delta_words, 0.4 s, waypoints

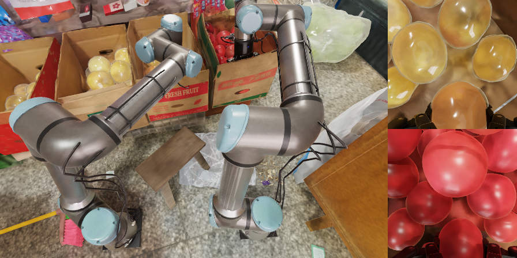R 204 646 667, 11 96 -26, 95 -2 31, 53. L -109 704 659, -9 99 -5, 87 5 -50, 68. Camera 795, -1 85 52, 100 2 0

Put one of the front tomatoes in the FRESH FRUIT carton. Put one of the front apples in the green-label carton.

R left 54 up 115 near 6 tipaway 8 cw 3 tipleft 11 close 1 L left 46 up 161 near 30 tipaway 6 ccw 8 tipright 5 close 40
